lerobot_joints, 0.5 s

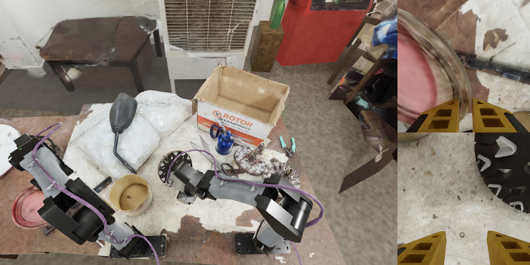R joints 55 93 49 -22 -4 -12, 191 66 57, 18 39 -90, 93 -37 3, 35. L joints 49 94 83 -71 -15 -6, 176 501 176, -12 27 -96, 81 -52 -25, 8. Camera -83 20 899, 56 -2 -83, -2 -100 1
{"right_j1.pos": 55.3, "right_j2.pos": 92.5, "right_j3.pos": 49.2, "right_j4.pos": -21.7, "right_j5.pos": -3.9, "right_j6.pos": -12.5, "right_grip.pos": 38, "left_j1.pos": 49.2, "left_j2.pos": 93.8, "left_j3.pos": 82.6, "left_j4.pos": -71.2, "left_j5.pos": -15.4, "left_j6.pos": -5.7, "left_grip.pos": 9}

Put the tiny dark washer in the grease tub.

{"right_j1.pos": 55.4, "right_j2.pos": 98.2, "right_j3.pos": 48.9, "right_j4.pos": -21.4, "right_j5.pos": -3.8, "right_j6.pos": -12.4, "right_grip.pos": 24, "left_j1.pos": 49.2, "left_j2.pos": 93.8, "left_j3.pos": 82.6, "left_j4.pos": -71.2, "left_j5.pos": -15.4, "left_j6.pos": -5.7, "left_grip.pos": 0}
